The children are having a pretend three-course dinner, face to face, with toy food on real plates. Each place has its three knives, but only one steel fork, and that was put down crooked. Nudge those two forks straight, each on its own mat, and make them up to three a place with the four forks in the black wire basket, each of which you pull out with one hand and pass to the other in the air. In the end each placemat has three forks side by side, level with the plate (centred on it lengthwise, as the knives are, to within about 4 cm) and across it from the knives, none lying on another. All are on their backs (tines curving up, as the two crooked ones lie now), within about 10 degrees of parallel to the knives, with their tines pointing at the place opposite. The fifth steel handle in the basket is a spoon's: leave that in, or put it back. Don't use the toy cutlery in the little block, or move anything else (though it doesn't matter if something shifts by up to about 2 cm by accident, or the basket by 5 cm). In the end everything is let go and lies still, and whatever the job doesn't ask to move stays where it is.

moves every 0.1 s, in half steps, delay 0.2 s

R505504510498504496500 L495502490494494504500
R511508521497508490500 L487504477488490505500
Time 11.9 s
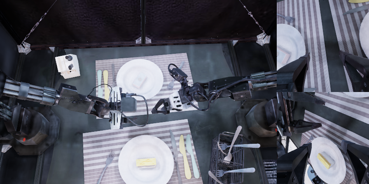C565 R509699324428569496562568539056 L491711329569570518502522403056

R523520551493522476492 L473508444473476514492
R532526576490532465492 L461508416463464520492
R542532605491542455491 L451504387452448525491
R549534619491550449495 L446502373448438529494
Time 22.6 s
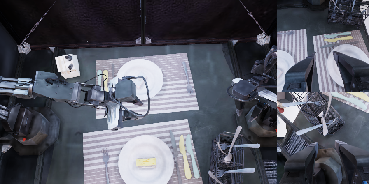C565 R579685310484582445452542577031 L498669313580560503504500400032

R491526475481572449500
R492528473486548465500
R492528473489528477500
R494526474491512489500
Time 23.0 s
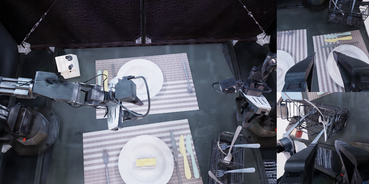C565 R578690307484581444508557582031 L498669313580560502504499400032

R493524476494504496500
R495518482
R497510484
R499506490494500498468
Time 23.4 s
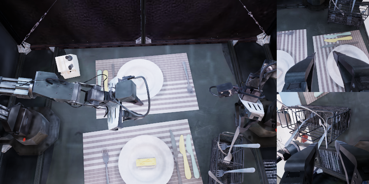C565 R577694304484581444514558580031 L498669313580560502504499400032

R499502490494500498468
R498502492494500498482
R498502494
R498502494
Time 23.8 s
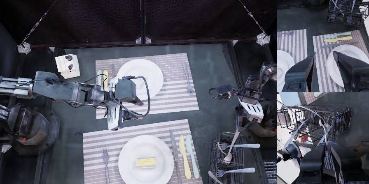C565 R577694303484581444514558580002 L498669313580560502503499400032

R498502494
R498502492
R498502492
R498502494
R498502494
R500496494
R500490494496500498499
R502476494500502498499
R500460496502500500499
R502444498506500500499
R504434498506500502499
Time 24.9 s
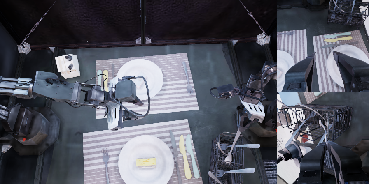C565 R578692303484582445516557580002 L498669313580560502503499400032

R508422502508500502499
R510412505508502504499
R512400509508502506499
R513390511506502508499
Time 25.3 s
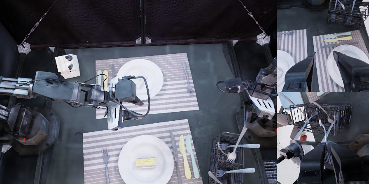C565 R580679304482585450516553583002 L498669313580560502503499400032

R509380511507498512499
R506374508507494516499
R492376502511482525499
R480384501514474531499
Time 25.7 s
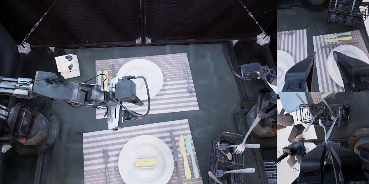C565 R583660306475586455512548587002 L498669313580560502503499400032

R450422503524460541499
R424456503531450550499
R391502508543440559499
R371530510550436565499
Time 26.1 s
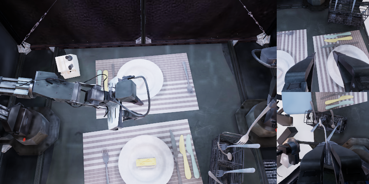C565 R577645307463585462483534592002 L498669313580560503504499400032

R361552514558436562499
R359560514565440558499
R361560512571442556499
R361560512575444555499
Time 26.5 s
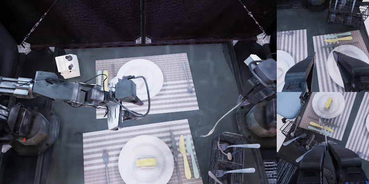C565 R556650309443578474443485581002 L498669313580560503504499400032

R363560512579448549499
R365560510581452547499
R376556505578458539499
R387550505572464534499
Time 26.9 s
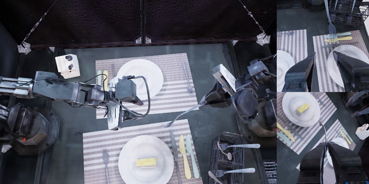C565 R533660313426566488435434538002 L498669313580560503504499400032

R420536501553474523499
R446524499535484516499
R472514496518492507499
R487508491506496502499
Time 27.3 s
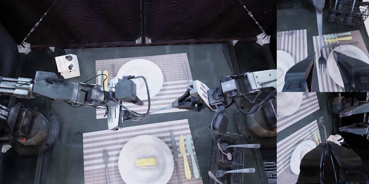C565 R517666315417556498444417500002 L498669313580560503504499400032

R494506492
R496504492
R499506490
R499506490
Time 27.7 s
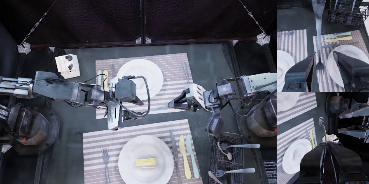C565 R516667315417555499445417495002 L498669313580560502504499400032

R498506492
R496504492
R496504492
R496504492
R498504494
R498504492
R496504492
R498504494
R498502492
R496504492
R496504492
R498504492
R498502492
R498504492
R498504492
R498504492
R498504492 L506506500
R498504492 L510506503
R496504492 L526514508500502500500
R496504492 L537518512502502498500
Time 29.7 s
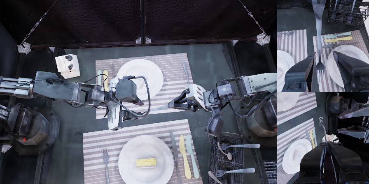C565 R516667315416555499445417495001 L499670313580560502503499400032

R498504492 L545522515
R498502494 L547522513500502498500
R498504494 L540518508
R498502494 L532514508
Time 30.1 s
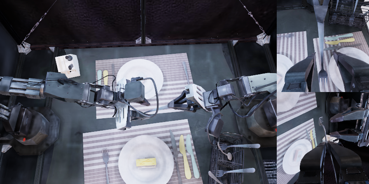C565 R516667314417555498445417496001 L505674315580560501501500400032

R498502494 L520508503
R498504494 L514502503
R498502496 L508498502502500498467
R498504496 L504496502502500498467
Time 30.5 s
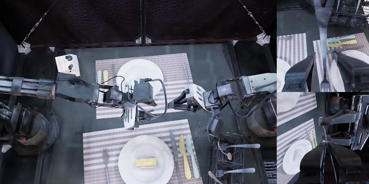C565 R516667314417555498445417496001 L509677315580560501501500400032

R498504496 L502496502500500498480
R498500496
R498500496 L502496502
R498502496 L502494500
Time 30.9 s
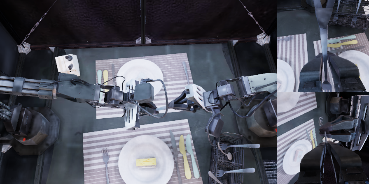C565 R516667314417555498445417496001 L510677315580560501501501400004

R498500496
R498504496 L502494500
R498504496498500500519 L502496502
R498504496498500500519 L502496502
R498502496498500500514 L502496502
R498504496
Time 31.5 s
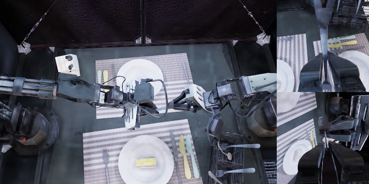C565 R516667314416555498445416496017 L510677315580559501501500400004

R498502496 L502496502
R498502496
R498504496
R504500496 L500494502
R508496496 L500496502
R524486495 L496498502
R536480496 L494504500
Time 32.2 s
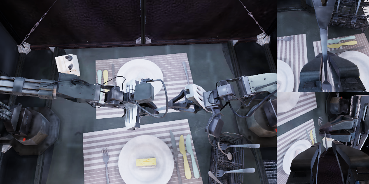C565 R516667314416555498445416496019 L510677315581559501501500400004

R555480485490504497506 L477516489508506506496
R568486474484508493506 L457530477513514513496
R583500455475518486500 L435544454521530523496
R594514439467526482500 L420554431526542532496
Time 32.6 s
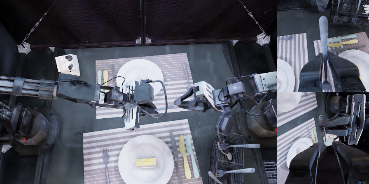C565 R525663313417556498444417502025 L507679315579562501499504400004

R602524428463530478500 L409566416530552538496
R605528426463532476500 L405568412530558538496
R604530428465536476500 L403570410528562538496
R604532428467540476500 L401570412526562538496
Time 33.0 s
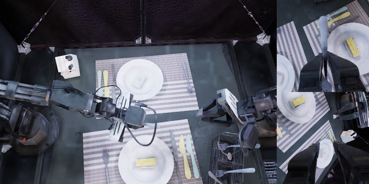C565 R542665301424565497438429534025 L494690303564577493467519407004

R604530428469542478505 L399570414522564537496
R602528428469542478505 L399570414518566537496
R603524426471542480500 L399574416514568537496
R601520426471544480500 L397580416510570537496
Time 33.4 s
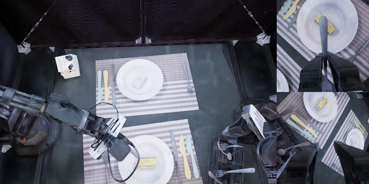C565 R562671288435576499442451565029 L478701288541590484430520432004

R599522426473544480500 L401578418506568534496
R596522428475544480500 L403578420504566532496
R573526444481536485500 L416572435500552528496
R555526455487526489500 L431564450499540522496
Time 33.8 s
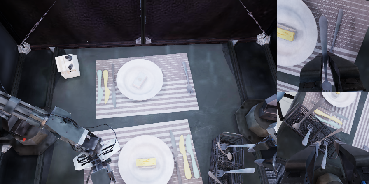C565 R579676275446584502459472587029 L463713274516596477405508468004

R526520473492516496500 L456546473499522514496
R511514485496506498500 L471534488501512510496
R502506492 L480520495502504506496
R498504496 L482514497502502506496
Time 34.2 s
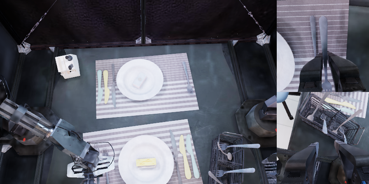C565 R586680270451587502468480593029 L456720268504597475401500485004

R498504498 L484510497
L484508499
L484508497
L484508499
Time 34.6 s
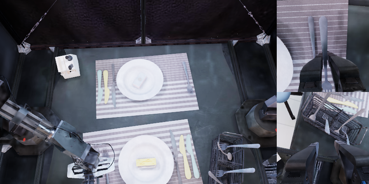C565 R587680269451587501468481593029 L456721268503597475401500486004

L484506497
L484508499
L484508499
L482508497
L484508499
L484508499
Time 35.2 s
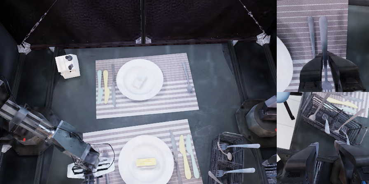C565 R586680269451587502468480593029 L456721268503597475401500486004

L484508499
R498502502506492500500 L482514497
R498504500512482501500 L482522497
R492510502526456500500 L482538497
R488516503540436498500 L480552495498502502496
R482522503550418499500 L480558495
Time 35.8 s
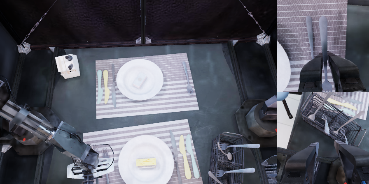C565 R586681269450587503457473586029 L455724268503597475401499485004

R480526505556410497500 L482556497
R480526503552418497500 L484544499
R480528503544430497505 L486536499
R480528501528454498500 L488524499
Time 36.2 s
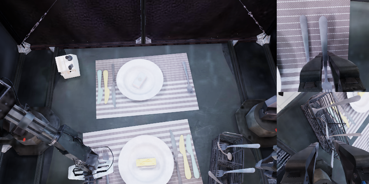C565 R583686270449586504421452539029 L454733268503596474401499486004

R480528503516474499500 L486518499
R482526503508488500500 L488510499
R484524501504494498500 L488508499
R488518501 L486508499502504504514
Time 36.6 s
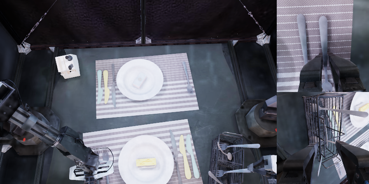C565 R580691270449586505415449514034 L454735267503596474401499486004

R492512502 L486508499502504504514
R496506500500500500466 L486510501502502504511
R500502500500500500466 L490508503
R500500500500500500479 L490508503
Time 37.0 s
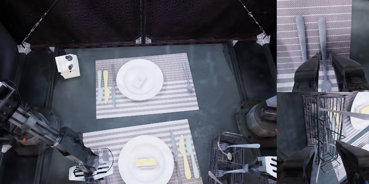C565 R579693270449586505415449513021 L453735267503596473401499486016

L490508503
L490508503
L490508503
L490504503
L490500503
L490478503
L490458503
R502496498 L501428510502494498500
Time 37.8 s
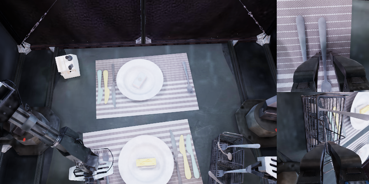C565 R578693270449586505415448513002 L452735267502597474401498487017

R502490496498500498499 L517406515500486492500
R506476494498500496499 L536396534499468486505
R509462490498500494499 L549396553499452480505
R511446487496500494499 L564396568498438474506
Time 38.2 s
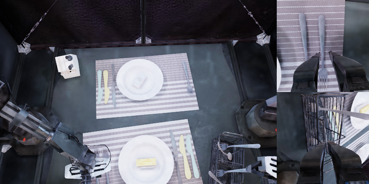C565 R579692270450586506415449513002 L453722270505597476402500479018

R513436485496500494499 L570398574496434472500
R521426489496498502499 L572398576492432469505
R529420492496496508499 L573396579490432467500
R540410494495494516499 L575394579486434465500
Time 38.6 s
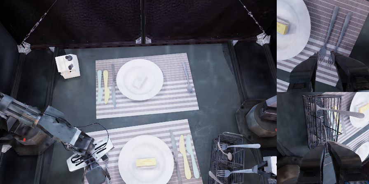C565 R581683269452588506414452515002 L464707282528594481419512443025

R544400497495496522499 L576394577482434463500
R534390504497496524499 L573396579478436461505
R522382507497494522499 L573394579476438461505
R489394519497496518499 L573392581472440458506
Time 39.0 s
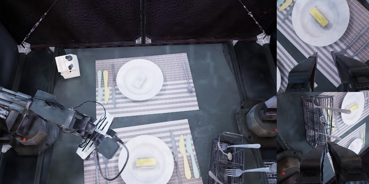C565 R588668269443582504418443511002 L476691295552585488452517414028

R462406530497496516499 L573392583470442458500
R429440544499496516499 L568402572472450460500
R407466555499496516499 L560414562474458464500
R390490566501496518499 L550442543482472473500
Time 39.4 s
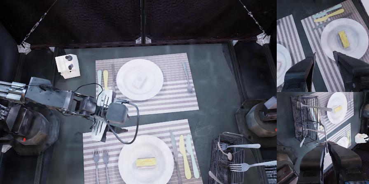C565 R584653273436577502424436508002 L488676308572570497489508401033

R386506569503494518499 L542464531489482481500
R384514569503494518499 L531486516495492490500
R384518567503494516499 L525494510498496494500
R384524565501494516499 L520496507
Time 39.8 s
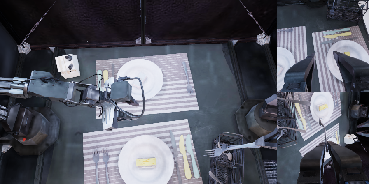C565 R564653285428570500430428504002 L495670313579561501502500400033

R386530563501496514499 L516494507
R388536561501496512499 L512490507
R388540559501494512499 L508488506
R386542557499496512499 L506486506
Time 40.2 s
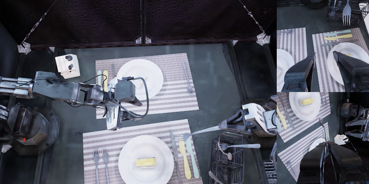C565 R544657297422563499437422500002 L497671313579561501502499400033

R386542557499496512499 L506486506
R397538554499496510499 L506486506
R407534549497496510499 L506486506
R432522534496498508499 L506486506
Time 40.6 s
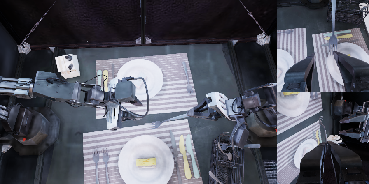C565 R525665308418558498442418496002 L497671313579561501502499400033

R455514521496500506499 L506488506
R478504505 L506486506
R488496499 L506486506
R494494500 L506486506
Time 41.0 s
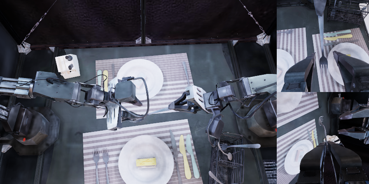C565 R516669314417556498444417496002 L497671313579561501502499400033

R496492498 L506486506
R496492500 L506486506
R496492500 L506486506
R496492500 L504492506
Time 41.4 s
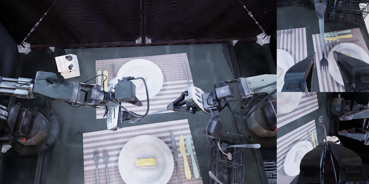C565 R516669313417556497444417496002 L497670313580561501502499400033

R496492500 L504492504
R496492500 L504492504
R496492500 L504494504
R498494500 L504494504
R498494500 L504492504
R498494498 L504494504
